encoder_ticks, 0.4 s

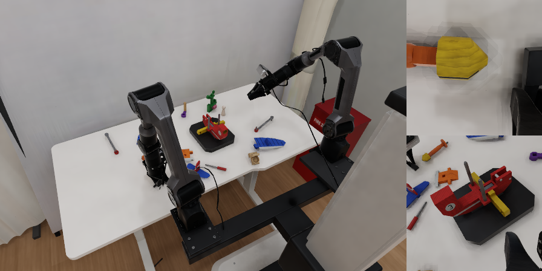R joints -7 104 -57 68 59 -109, 360 -171 206, 23 77 -60, 87 -44 -22, 21. L joints 9 114 -35 -6 15 85, 236 343 13, 0 -1 -100, -94 -34 0, 12. Camera -392 449 840, 66 -33 -68, -45 -89 0
1969,3226,1404,2826,2716,812,21,2156,3341,1654,1983,2215,3013,12

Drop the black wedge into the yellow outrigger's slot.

1969,3226,1404,2826,2716,812,20,2150,3341,1653,1982,2216,3012,0
